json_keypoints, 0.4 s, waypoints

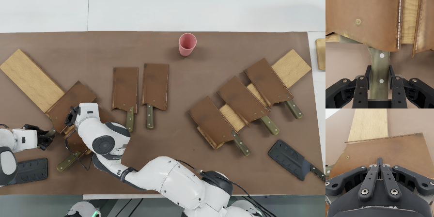R 534 401 59, 42 65 -63, 72 -67 -21, 1. L 415 512 46, 6 -7 -100, -67 -74 1, 32. Camera 436 -8 860, 12 0 -99, -1 -100 0
{"right": {"points": [483.1, 323.1, 134.8, 526.4, 407.9, 61.0, 541.3, 394.1, 56.8]}, "left": {"points": [407.6, 519.9, 165.0, 397.6, 492.6, 45.8, 432.4, 531.0, 45.3]}}

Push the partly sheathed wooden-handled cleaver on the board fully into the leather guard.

{"right": {"points": [481.6, 323.9, 128.8, 524.7, 407.6, 53.8, 539.0, 394.1, 49.5]}, "left": {"points": [423.6, 504.5, 171.3, 422.1, 492.4, 51.5, 435.7, 507.0, 51.6]}}
